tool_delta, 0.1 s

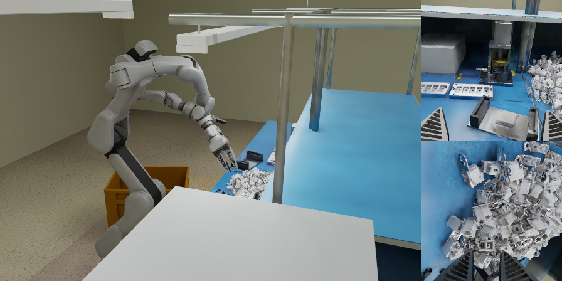R 106 758 1677, 47 68 -57, 78 -62 -10, 31. L 57 649 2027, 87 36 -33, -34 -2 -94, 119. Camera 848, 0 34 94, 100 0 0

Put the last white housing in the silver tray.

R500499502500500499500
